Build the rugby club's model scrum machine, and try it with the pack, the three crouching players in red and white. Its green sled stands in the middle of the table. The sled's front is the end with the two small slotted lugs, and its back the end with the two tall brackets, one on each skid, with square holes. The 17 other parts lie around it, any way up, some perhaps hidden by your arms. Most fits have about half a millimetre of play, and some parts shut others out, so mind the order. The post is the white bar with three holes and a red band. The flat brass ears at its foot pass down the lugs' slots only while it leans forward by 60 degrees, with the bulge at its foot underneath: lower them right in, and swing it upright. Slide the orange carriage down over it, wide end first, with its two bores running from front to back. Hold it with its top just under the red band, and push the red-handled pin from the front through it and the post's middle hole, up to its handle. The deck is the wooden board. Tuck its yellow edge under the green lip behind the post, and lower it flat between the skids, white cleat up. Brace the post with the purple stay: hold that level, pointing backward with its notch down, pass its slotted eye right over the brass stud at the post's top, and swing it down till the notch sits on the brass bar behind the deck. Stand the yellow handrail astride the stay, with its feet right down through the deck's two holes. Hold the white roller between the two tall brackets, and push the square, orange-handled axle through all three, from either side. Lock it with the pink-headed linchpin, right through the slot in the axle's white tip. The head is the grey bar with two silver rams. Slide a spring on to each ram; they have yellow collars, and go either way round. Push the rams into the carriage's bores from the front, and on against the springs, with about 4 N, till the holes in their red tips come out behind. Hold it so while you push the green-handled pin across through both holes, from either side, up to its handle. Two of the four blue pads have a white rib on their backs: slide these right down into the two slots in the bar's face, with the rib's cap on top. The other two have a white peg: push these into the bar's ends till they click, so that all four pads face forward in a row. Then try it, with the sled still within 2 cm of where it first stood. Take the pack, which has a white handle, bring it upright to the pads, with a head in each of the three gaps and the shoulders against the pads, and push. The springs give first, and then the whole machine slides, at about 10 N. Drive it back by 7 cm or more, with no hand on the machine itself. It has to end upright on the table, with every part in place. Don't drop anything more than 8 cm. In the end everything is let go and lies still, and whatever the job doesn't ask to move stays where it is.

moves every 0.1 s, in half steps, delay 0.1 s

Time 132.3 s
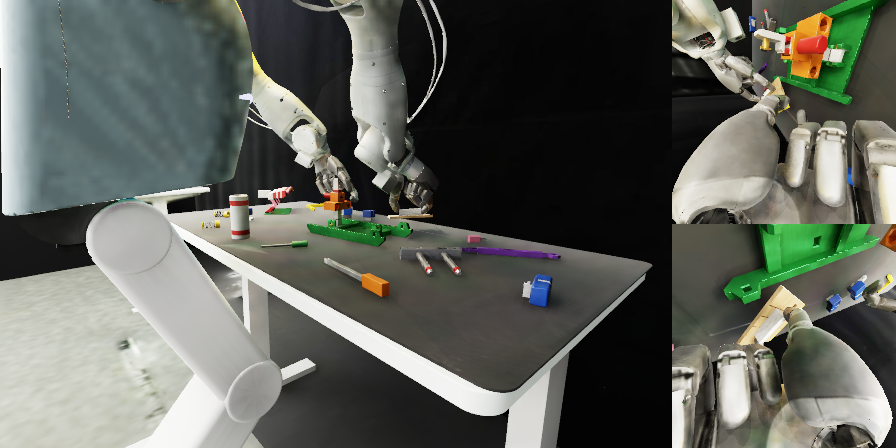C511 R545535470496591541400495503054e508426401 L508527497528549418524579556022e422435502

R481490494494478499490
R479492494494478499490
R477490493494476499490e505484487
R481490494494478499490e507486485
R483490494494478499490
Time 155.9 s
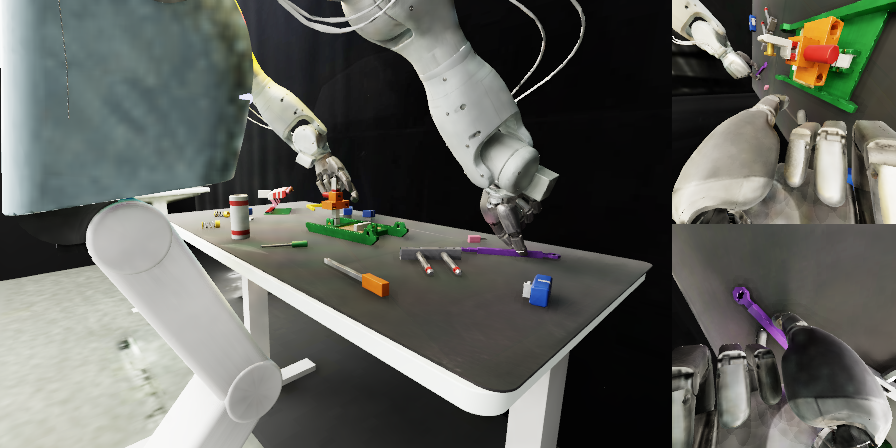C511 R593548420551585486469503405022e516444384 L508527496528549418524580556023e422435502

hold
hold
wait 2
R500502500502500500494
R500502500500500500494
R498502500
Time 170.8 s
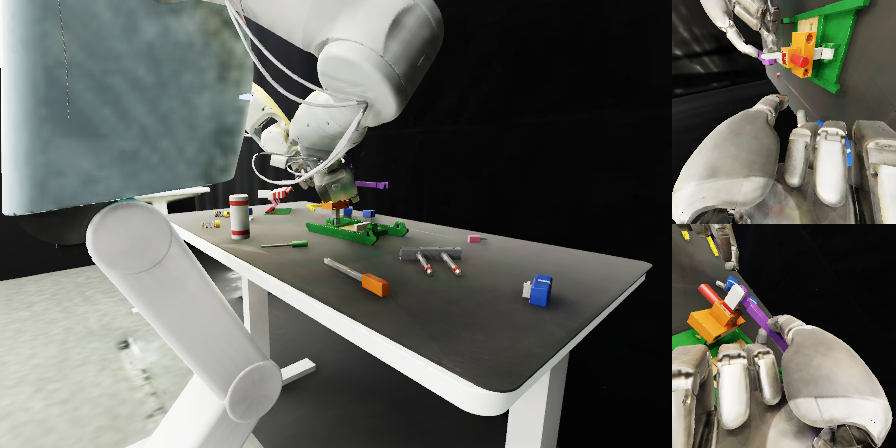C511 R509518474524507597502400506009e510473355 L494520505547547425537566565023e404426511

hold
R498504498504500503494
R498508498507500508494
R498508500509500508494
R498506500509500508494
R498508500509500508494
R500508500511500508494
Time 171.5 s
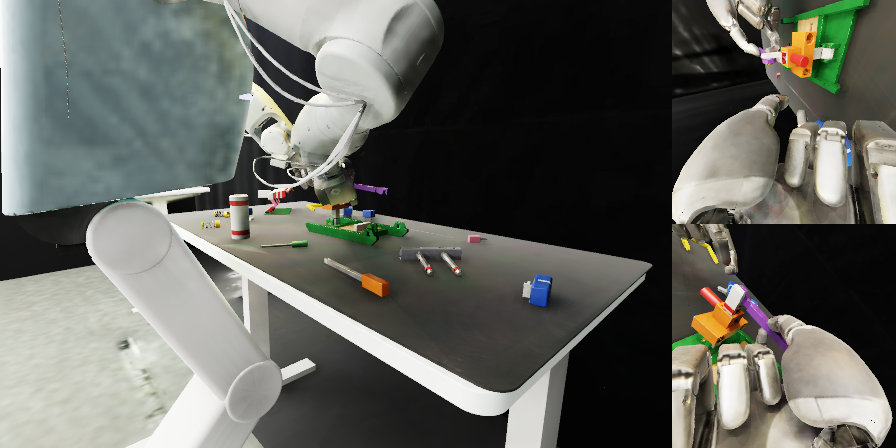C511 R509520473524501597509400499009e509474353 L494520505547547425537566565023e404426511

R500508500510500510494
R498508500506500509494
R498508500509500508494e488514489
R498508502510500510494e486518489
R498508502510500510494
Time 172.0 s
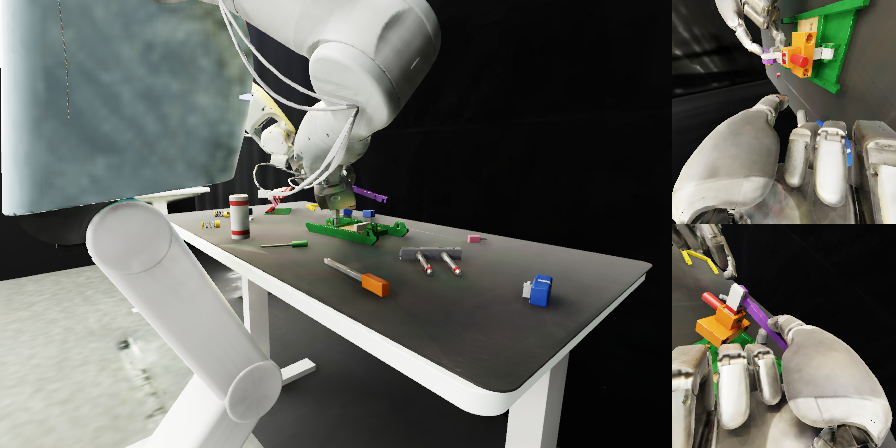C511 R509522474524494597518402490009e507476351 L494520505547547425537566565023e404426511

R498506500509500508494
R498506502509500508494
R498508502510500510494
R498508502510500510494
R498506502507500508494
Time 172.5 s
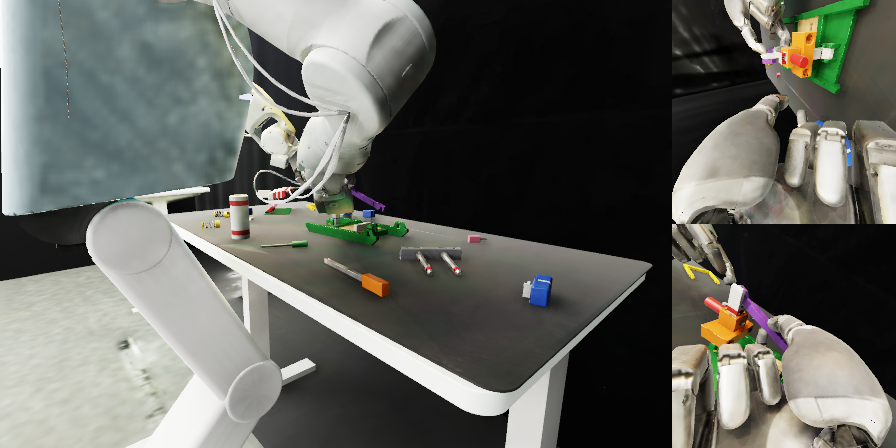C511 R508523474525488596525405482009e506478350 L494520505547547425537566565023e404426511

R498506502509498508494
R498508502510498510494
R495508503510500510494
R495506503509500508494
R496506501509500508494
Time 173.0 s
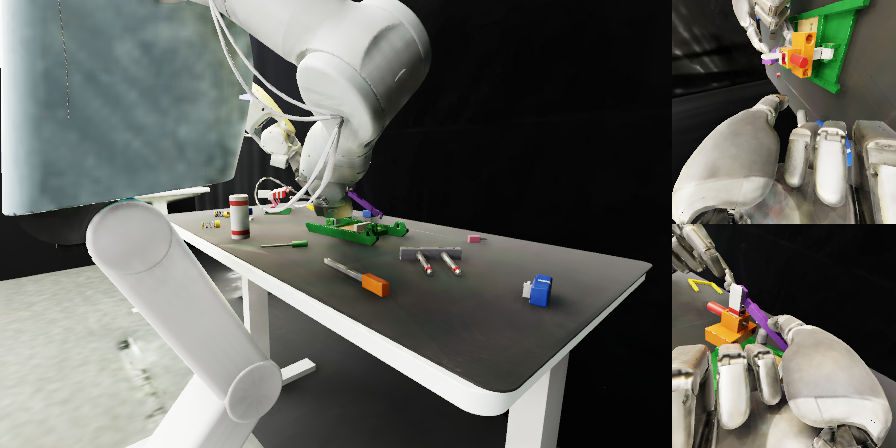C511 R508525475526482595533409474009e505480350 L494520505547547425537566565023e404426511

R498508502510500510494
R495508503510500512494
R495506503507500508494
R498504502
hold
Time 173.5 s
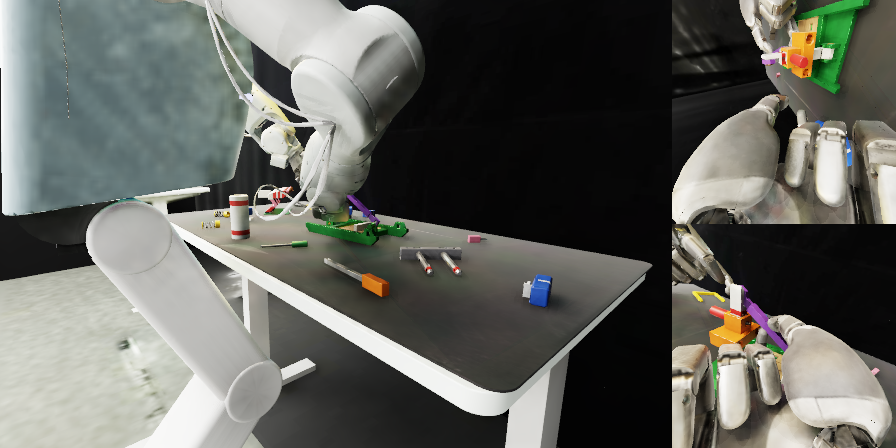C511 R507526475528477593539414467009e503482350 L494520505547547425537566565023e404426511

hold
hold
R498502500502502500494
R496502497504504499494
R496502497506504501494
R498504500505502505494
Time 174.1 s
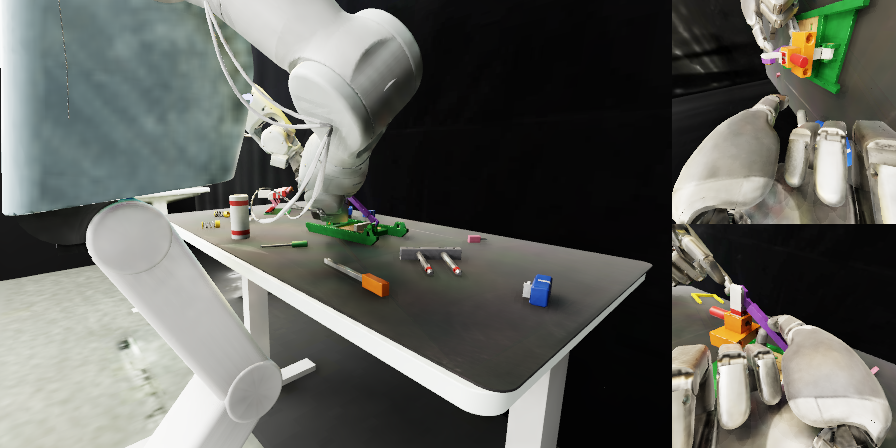C511 R507526475529475592539415464009e503482350 L494520505547547425537566565023e404426511

R498504502505500507494
R498504502507500508494
R498504502507500506494
R497504504507500506494
R498502502
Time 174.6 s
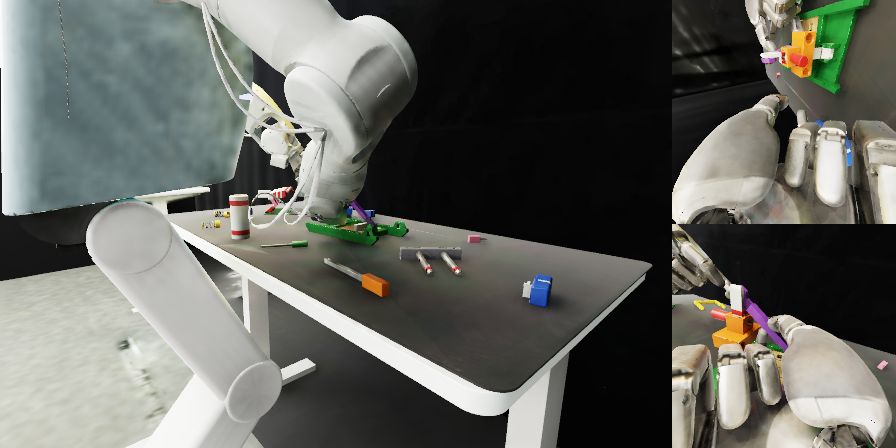C511 R506527476531471590544420459009e501484351 L494520505547547425537566565023e404426511

hold
hold
hold
R500502500500502500516
R500500500500502500516
R500500500500500500511
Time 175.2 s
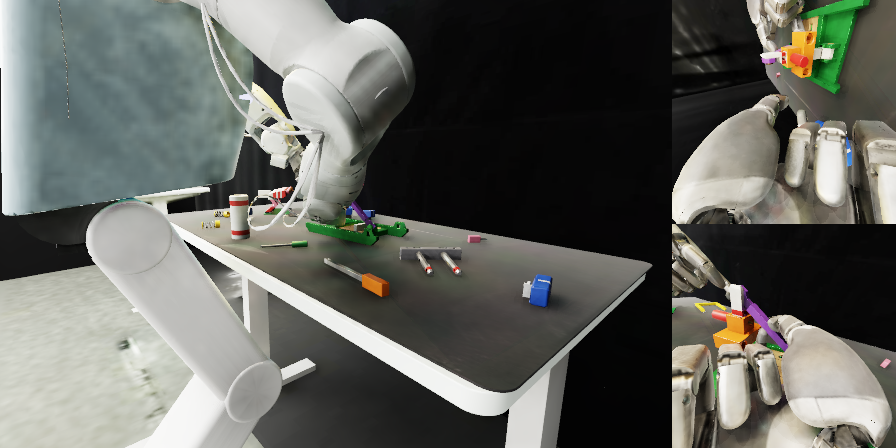C511 R506527476532471590544420459014e501484351 L494520505547547425537566565023e404426511

hold
hold
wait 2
R496500497
R495500495
R495500495
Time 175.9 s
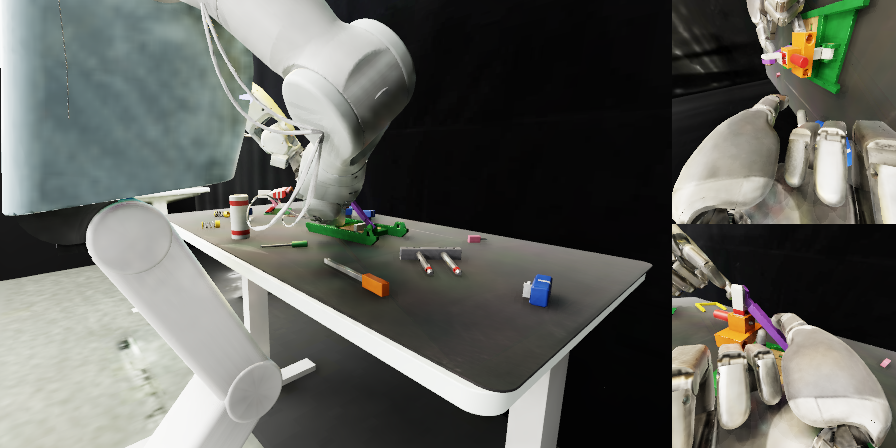C511 R506527475532471590544420459020e501484350 L494520505547547425537566565023e404426511

R495500495
R495502495
R495500493
R495500493
R495502495
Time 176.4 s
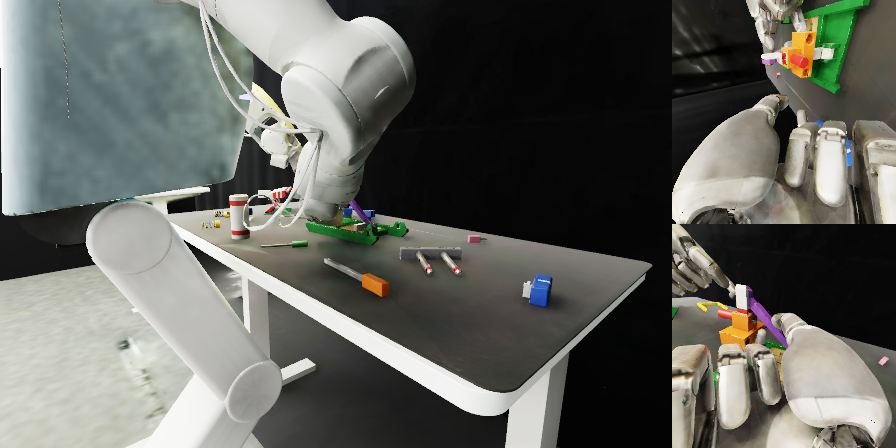C511 R504527474532471590544420459020e501484349 L494520505547547425537566565023e404426511

R496500497
R497500495
R495500493
R495500493
R495500495
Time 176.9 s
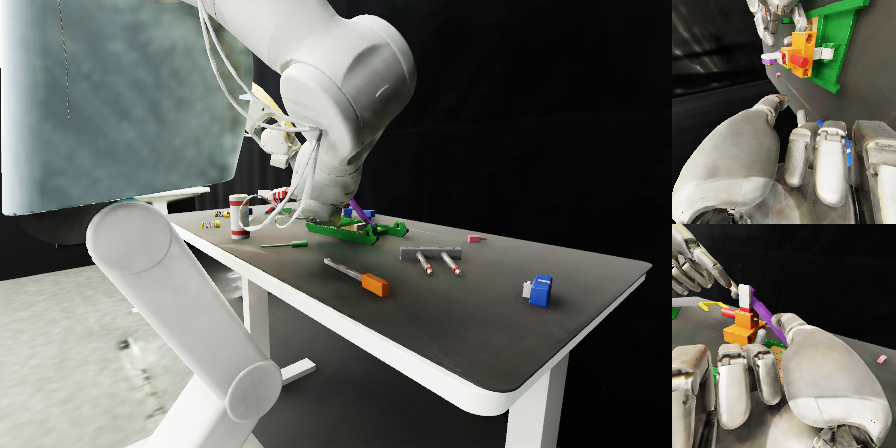C511 R503527472532471590544420459020e501484348 L494520505547547425537566565023e404426511

R495500495
R495500495
R495502495
R495502495
R495500495
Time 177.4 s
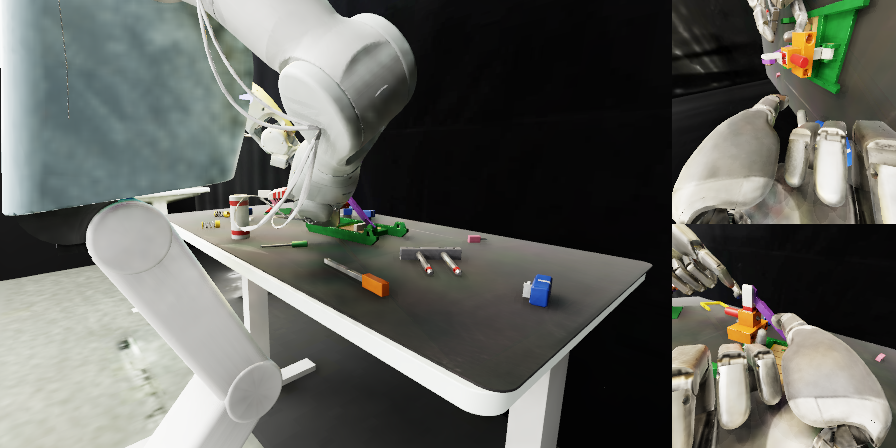C511 R502527471532471590544420459020e500484347 L494520505547547425537566565023e404426511

R495500495
R495500493
R495500493
R495500495
R495500495
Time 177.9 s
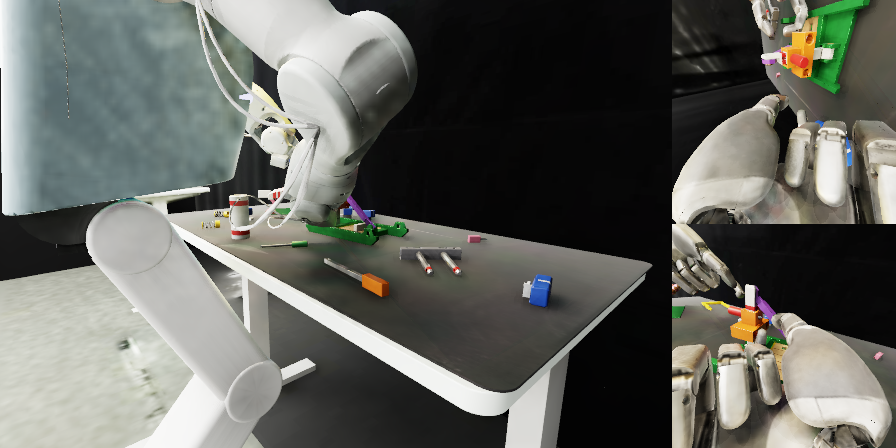C511 R500527470532471590544420459020e500484346 L494520505547547425537566565023e404426511

R495500493
R495502495
R498502498
hold
hold
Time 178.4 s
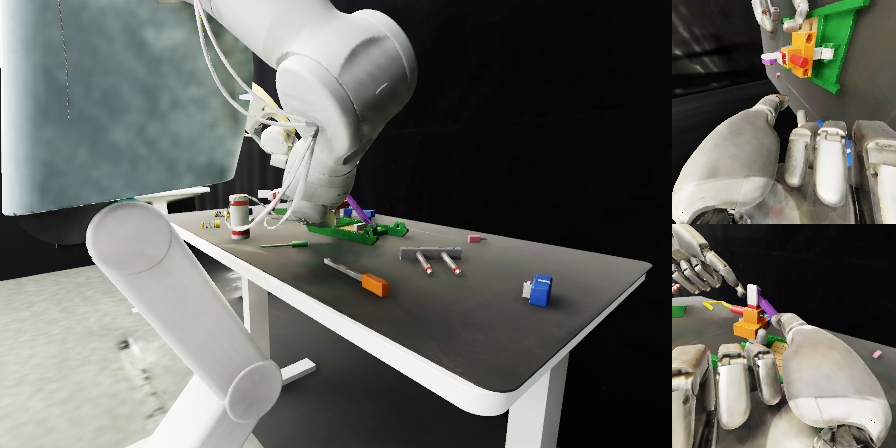C511 R499527469532471590544420459020e500484345 L494520505547547425537566565023e404426511

hold
L500500500502500500500e500498500
L498502502504504499500e500500500
L497506504508508500500e500504500
L497512505514510503500e502506500
L496514509518514502500e502506500
L495516513520518502500e502510500
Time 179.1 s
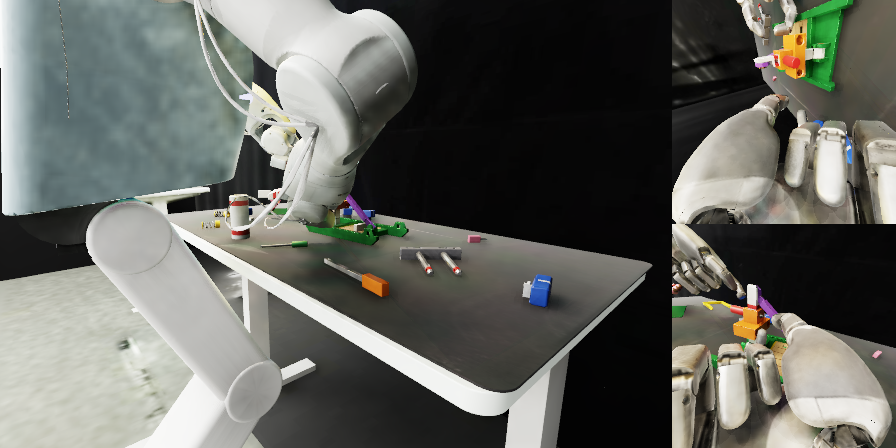C511 R499527469532471590544420459020e500484345 L493521506541554427541561568023e405427511

L495520515522520503500e504512501
L492524519526522503500e504512499
L491526523530524504500e504512499
L490528529532524505500e504514499
L489528534534526505500e504514499
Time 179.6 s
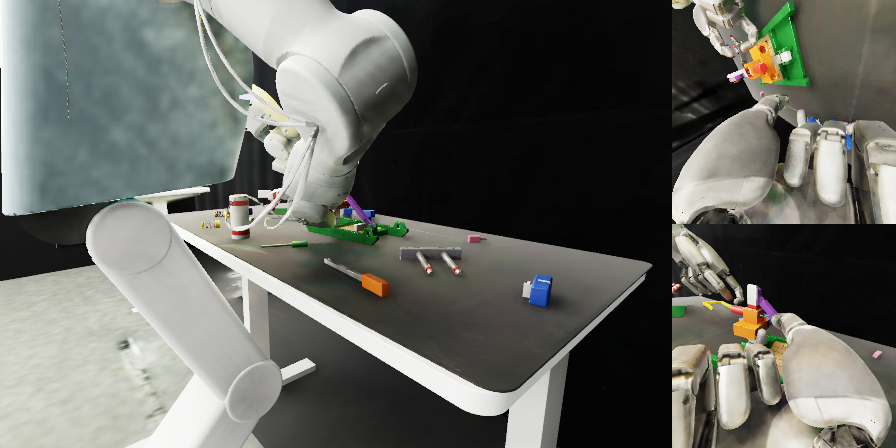C511 R499527469532471590544420459020e500484345 L490528512523574437555543571023e405431511

L487528540536526505500e504516499
L486530546538526506500e504516499
L485528552539526508500e504518499
L486526556541526509500e502518498
L485524560541526509500e504520499
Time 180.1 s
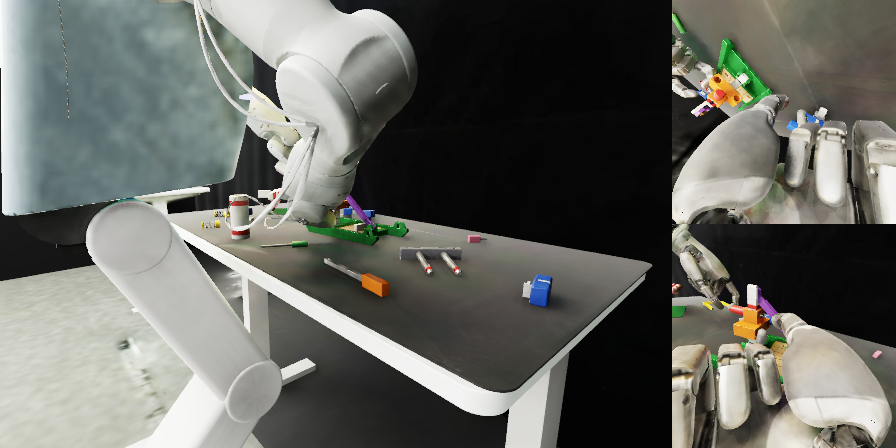C511 R499527469532471590544420459020e500484345 L486536526504594465571522567023e406435510

L485522562541526511500e505520497
L487518565541526511500e505518497
L486514567541524511500e505518497
L486510569538522512500e502518498
L486508567538522512500e503518496
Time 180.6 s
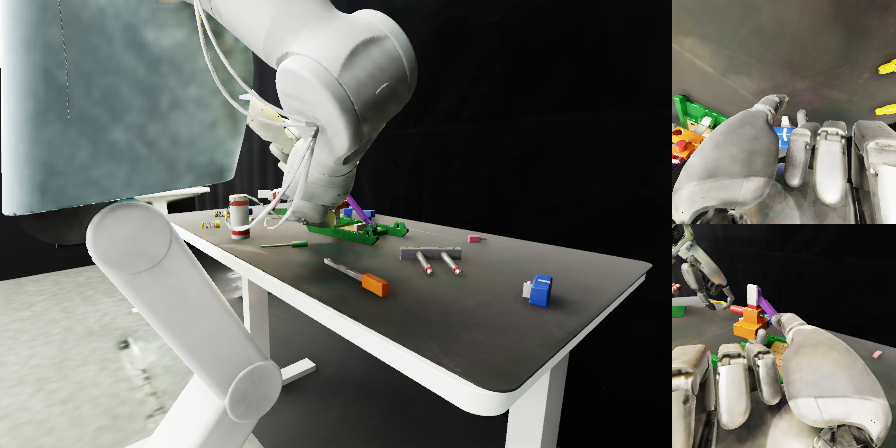C511 R499527469532471590544420459020e500484345 L482540545490599504584506554023e407440510

L487504563536520512500e502516498
L489500561534520511500e502516498
L488498557532518511500e502514498
L489496551529516510500e500512498
L492494547525514509500e500512498
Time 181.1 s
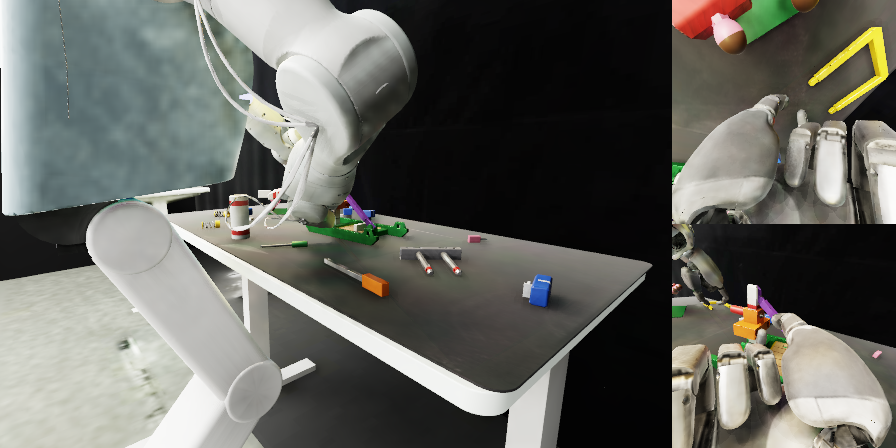C511 R499527469532471590544420459020e500484345 L479540562483591537592501539023e407444509

L492496539523512509500e502510498
L493496533519510508500e500508498
L497494526515508505500e500506498
L497496516511506504500e500504500
L498498510506504501500e500502500
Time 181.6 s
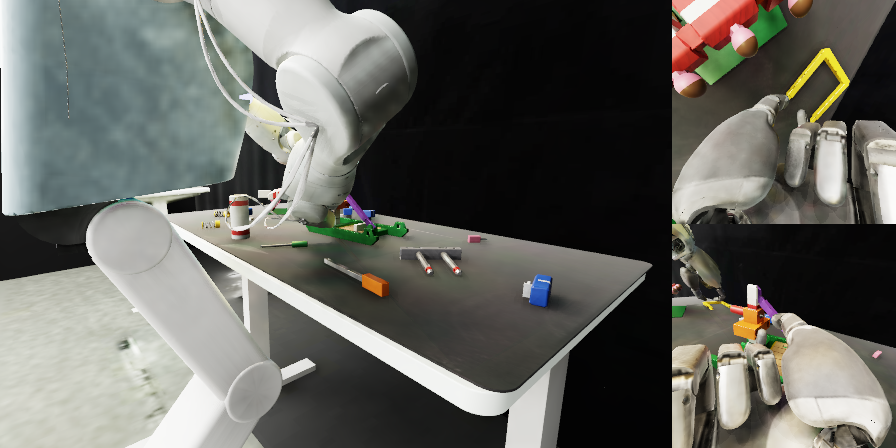C511 R499527469532471590544420459020e500484345 L477539570481583552595502531023e408446509

L499500504e500502500
hold
hold
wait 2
L502506502500500500495
L501512504500498500495
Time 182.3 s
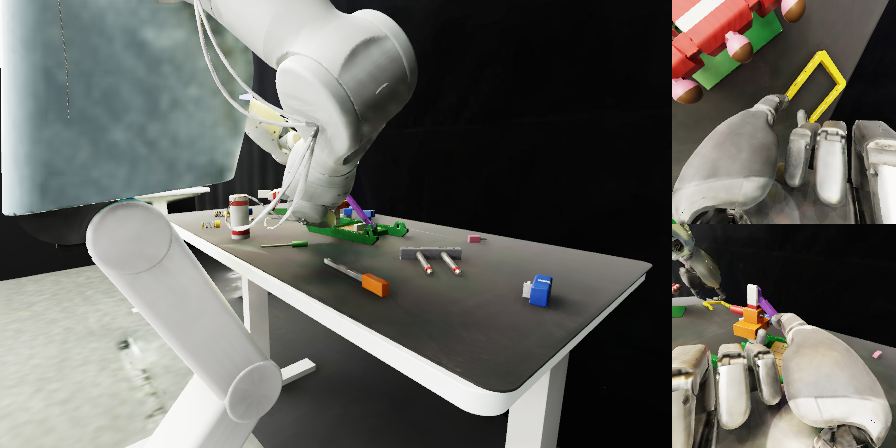C511 R499527469532471590544420459020e500484345 L477539571481582554595501531023e408447509

L500516502
L500514502
L500512500
L502512500
L502510500502500502500
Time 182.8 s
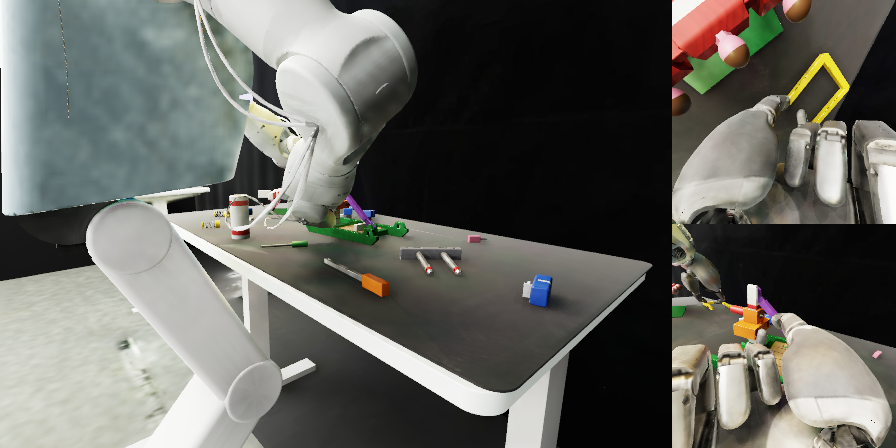C511 R499527469532471590544420459020e500484345 L476542572481582554595501531020e409450507

L500508500
L500508500
L500508500
L500508500
L500508500
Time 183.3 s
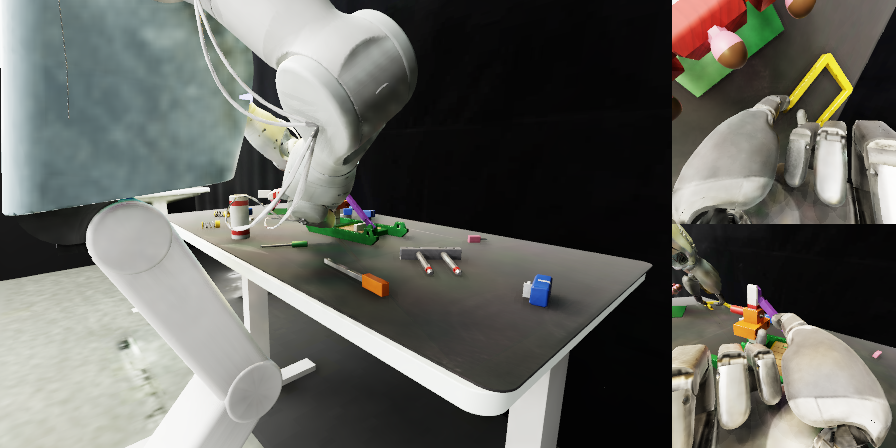C511 R499527469532471590544420459020e500484345 L476544573480581555595502531020e411453506

L502508500
L502508500
L500508500
L500508500
L502508498
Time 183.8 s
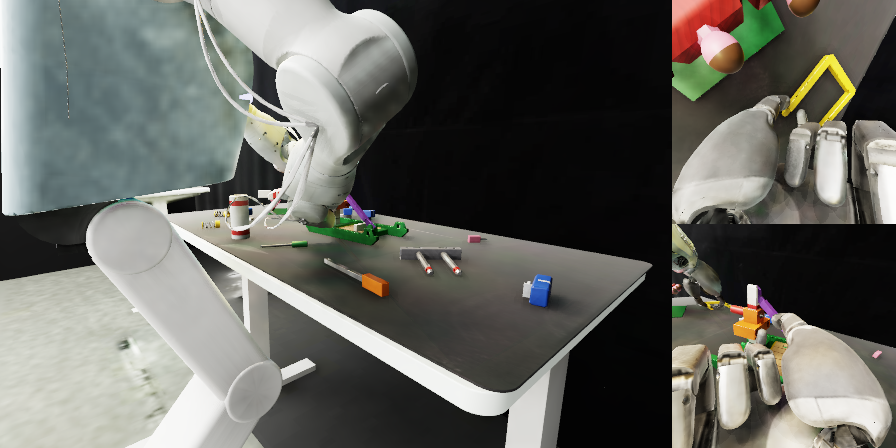C511 R499527469532471590544420459020e500484345 L476546573480581555595502531020e411455505

L502508498
L500506498
hold
hold
hold
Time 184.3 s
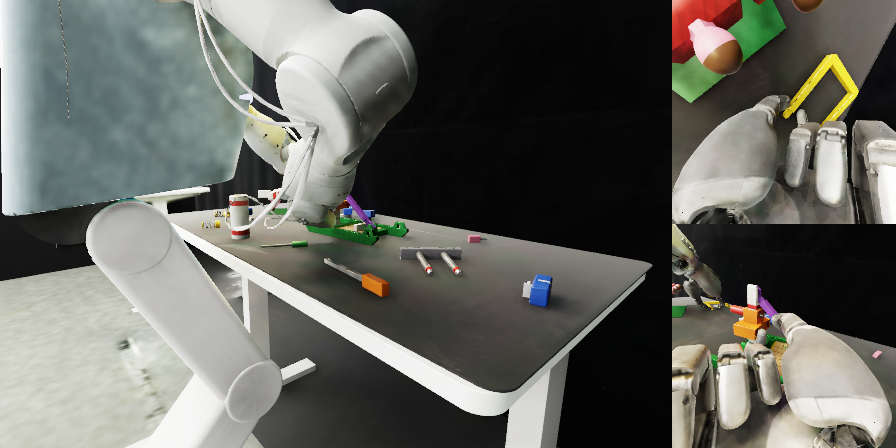C511 R499527469532471590544420459020e500484345 L476547573480581555595502531020e412456504

hold
L502502500498500498494
L502502500498500498494
L500502500
L500504500
L500504500
L500504498
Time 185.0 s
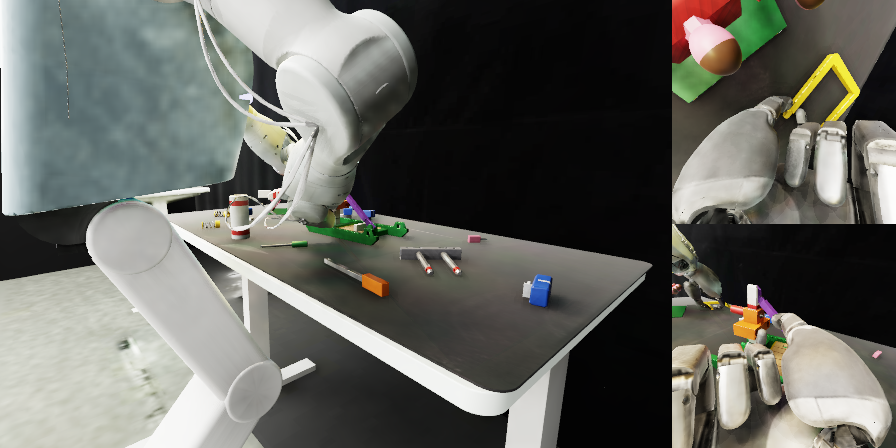C511 R499527469532471590544420459020e500484345 L476548573481582554595502531014e412457504

hold
L500500500
hold
hold
hold
L500500500500500500487
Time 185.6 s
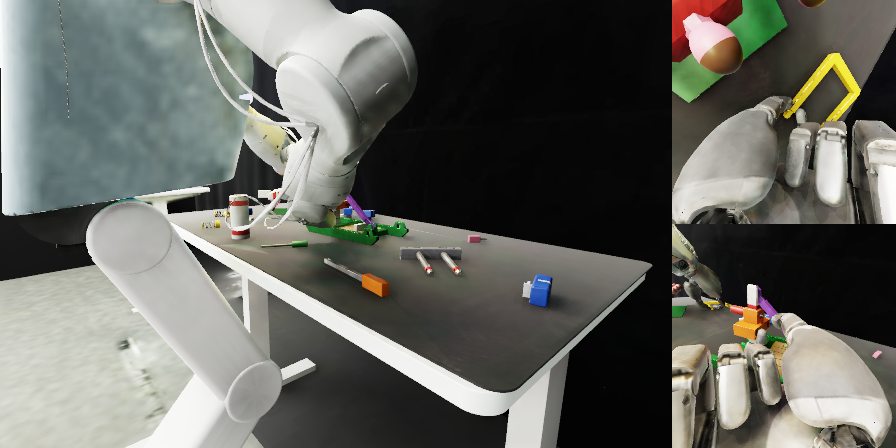C511 R499527469532471590544420459020e500484345 L476548573481582554595502531014e412457504

L500500500500500500487
L500500500500500500494
L500500500500500500494
L500500500500500500494
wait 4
L498476498
L499454496
L498442502
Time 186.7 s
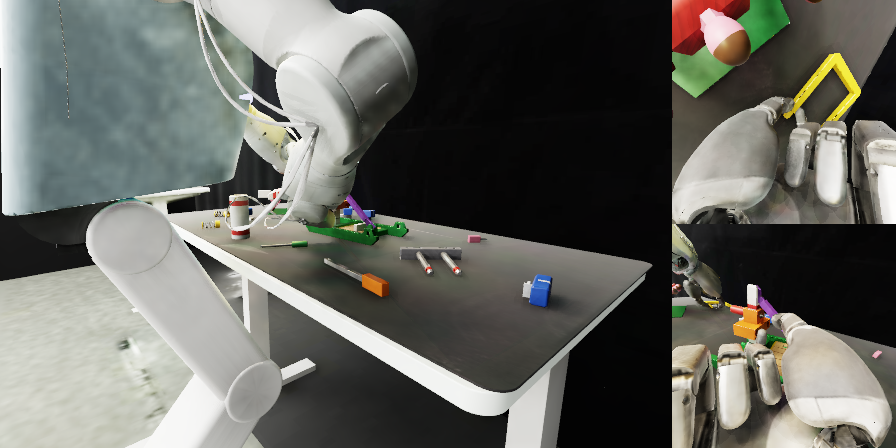C511 R499527469532471590544420459020e500484345 L476545572481582554595502531009e411453506

L498444500
L496442501
L496442499
L498466502
L499490504
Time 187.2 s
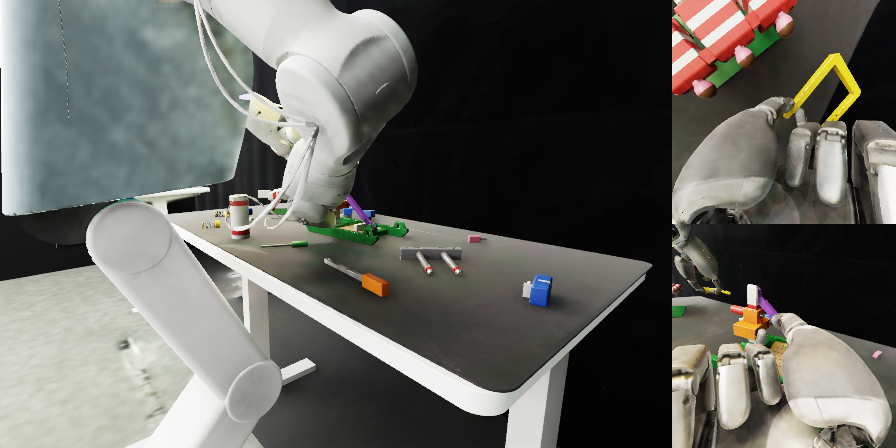C511 R499527469532471590544420459020e500483345 L476532571481582554595502531009e405441511

hold
hold
R497488487506498501500e499496484
R487454452518488502500e495482444
R472416417531476500500e491462404
R454396396535468497500e488444393
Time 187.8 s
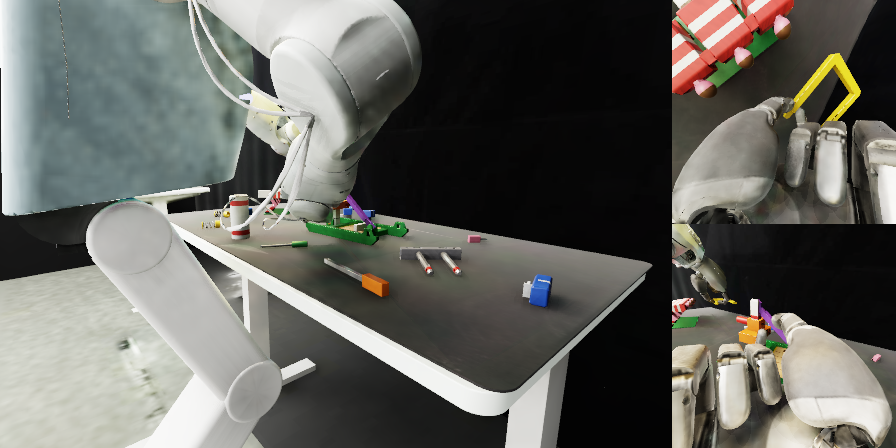C511 R496517459523458588549427453020e499480336 L476531571481582554595502531009e404440511

R445402403530466494500e491438408
R456436436518476493500e493454443
R481476474507490497500e496480479
R497496495
hold
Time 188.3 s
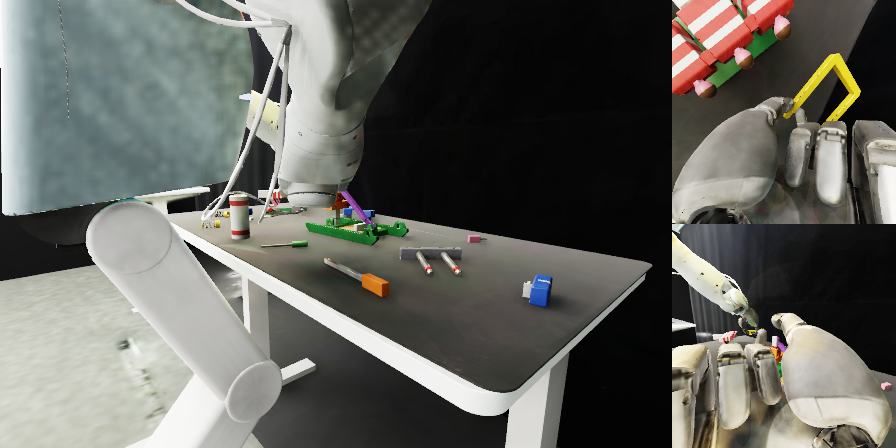C511 R487503445506445583555432451020e497470321 L476531571481582554595502531009e404440511

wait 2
L500496500498498500494e500498500
L500486498494490499494e498492502
L501472494487480495494e493484503
L503460486479474492494e489478506
L505448477471468490494e485472505
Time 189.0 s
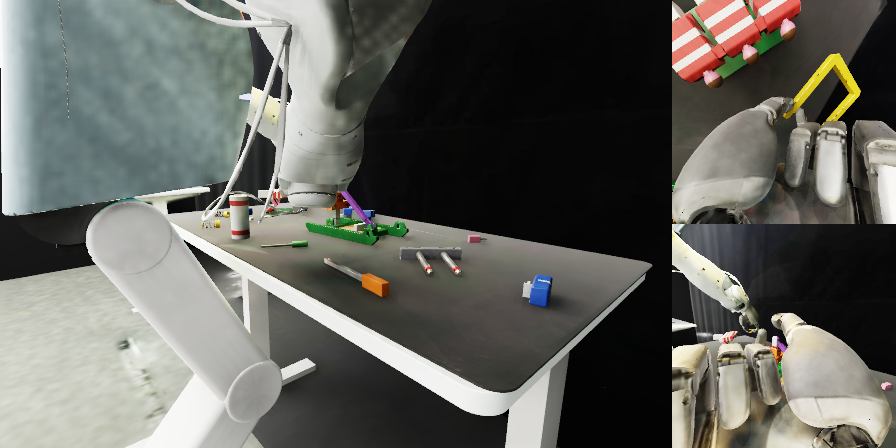C511 R487503445506445583555432451020e497470321 L476527570478586546591502541008e403437511

L507438465465466491494e483468505
L513428450459466489494e480464506
L518416432451470488494e476462505
L522406417445476489494e475462503
L524392403441480488494e473462503
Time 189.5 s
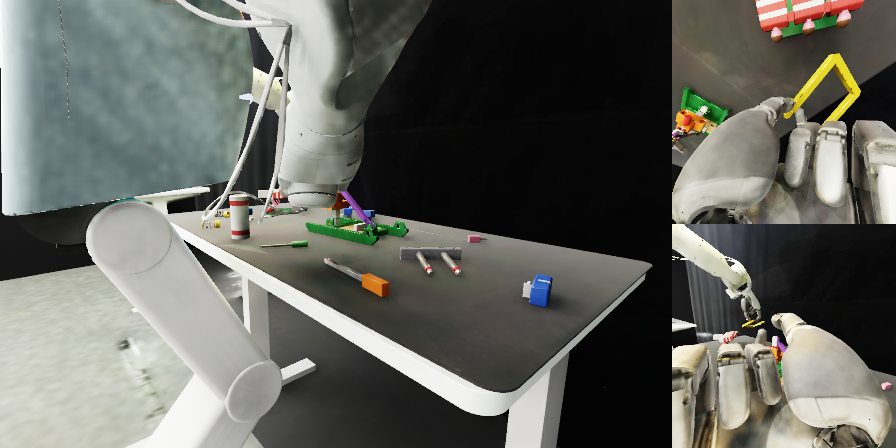C511 R487503445506445583555432451020e497470321 L479505553479598496574519564008e397428513

L522380396441488488494e471464502
L519370392443496488494e469466500
L512368392447502489494e471470500
L503370398451506488494e472472498
L496380411457510489494e474476499
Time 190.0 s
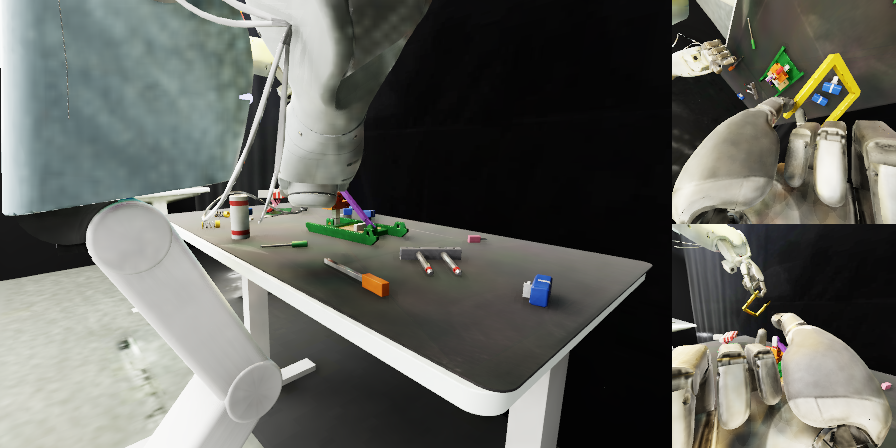C511 R487503445506445583555432451020e497470321 L483475527488586450574541553008e391420513

L492398429467510491494e482482498
L491426447477508493494e486488499
L494454470486506497494e492494498
L498482489494504499494e500498500
L501496496
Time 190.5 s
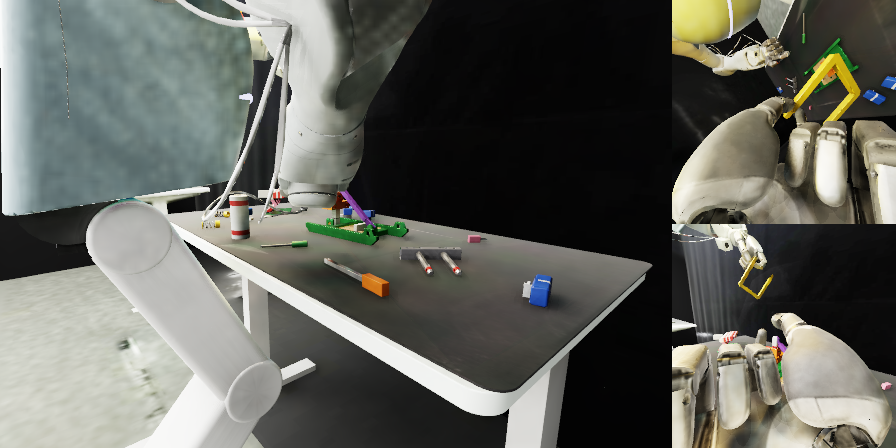C511 R487503445506445583555432451020e497470321 L481455513489573432580547537008e386416513

hold
hold
hold
L502506490496500499494e500504502
L505524466482502496494e499518506
L509542438464502495494e498536510
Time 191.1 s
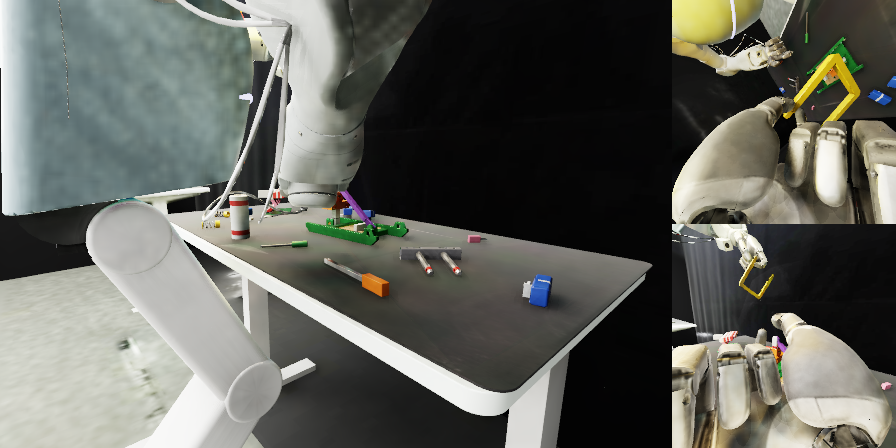C511 R487503445506445583555432451020e497470321 L482457510489569428581548533008e386419513

L509554418450500496494e496552511
L506558405440496496494e492562511
L502556400431490498494e486568509
L498546410426484501494e481570504
L496540423425478505494e475570501
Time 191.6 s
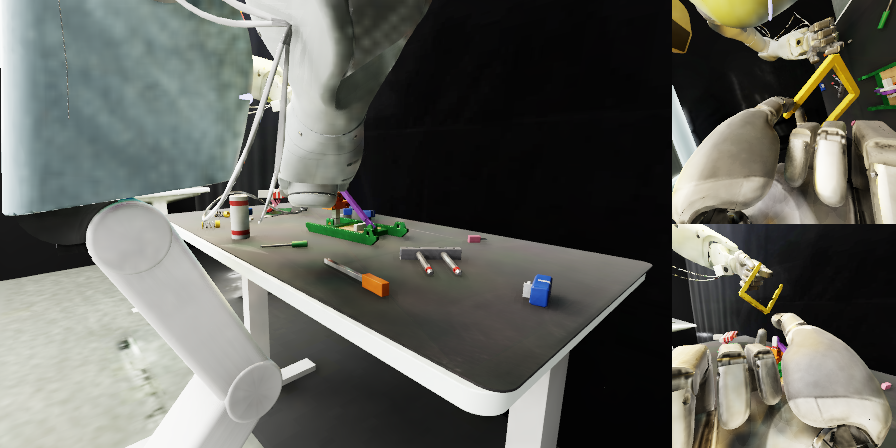C511 R487503445506445583555432451020e497470321 L483471485497517402582557507008e384433515

L494536442431474508494e472564498
L494532458440472512494e473554494
L494528472450476514494e475544495
L495524485463482513494e481534494
L496516491478488508494e489520496
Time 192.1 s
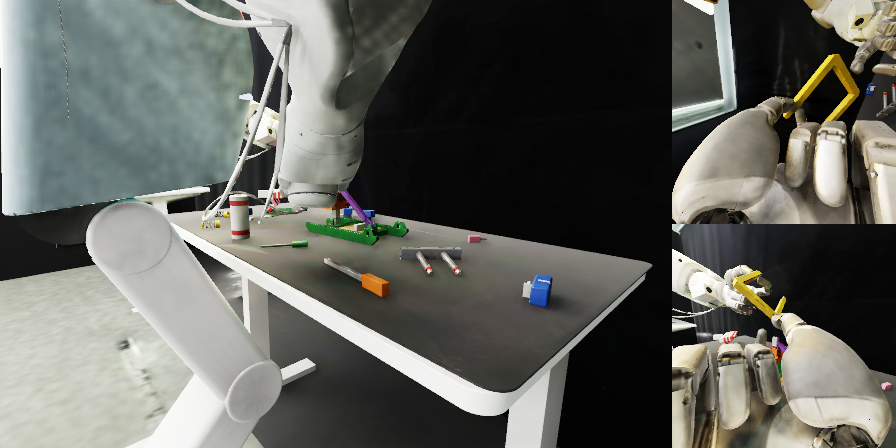C511 R487503445506445583555432451020e497470321 L482478474518469407576564494008e378446514

L498506498491496502494e494506499
hold
hold
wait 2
R502488519498500498500
R505476536
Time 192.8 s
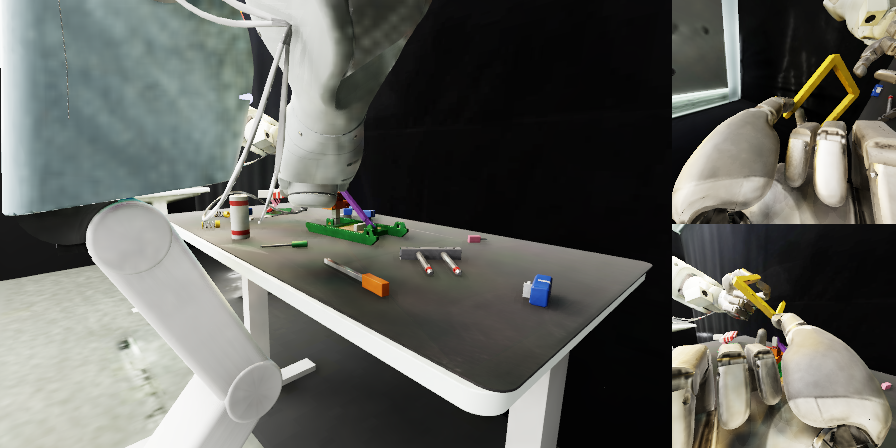C511 R487502446506445583555432451020e498471321 L482479474522464410575566492008e377449514

R506472542
R506474542
R503484525
R501496506
hold
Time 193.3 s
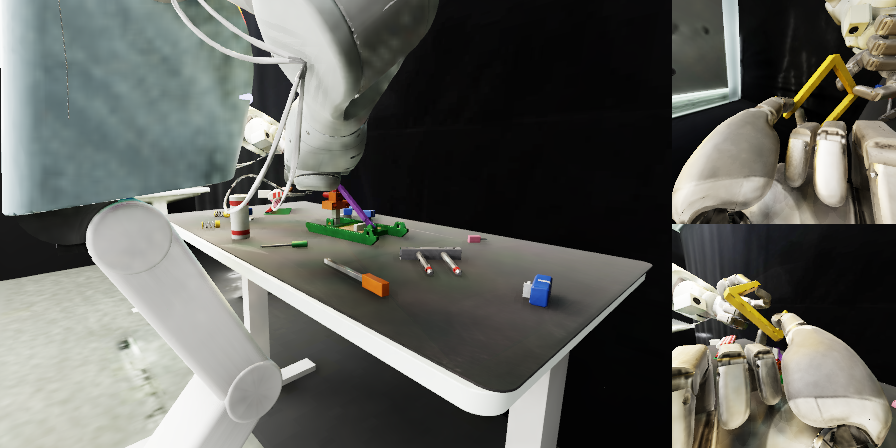C511 R488497454506445584554431452020e499473326 L482479474522463410575565492008e377449514

hold
R500500500500500498479
R500500500500500498479
R500500500500500500494
R500500500500500500494
